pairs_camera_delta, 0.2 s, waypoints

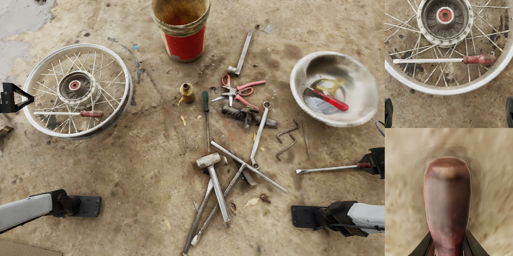R 642 142 693, 0 32 95, 8 95 -31, 23. L -473 -77 479, 5 -13 99, 100 2 -4, 98. Camera 722, -2 -32 -95

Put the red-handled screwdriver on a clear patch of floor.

R: position x=-11 y=-3 z=-41 rotation rx=+0.0 ry=+0.0 rz=-0.3 grip=-23 | L: position x=+0 y=+0 z=+0
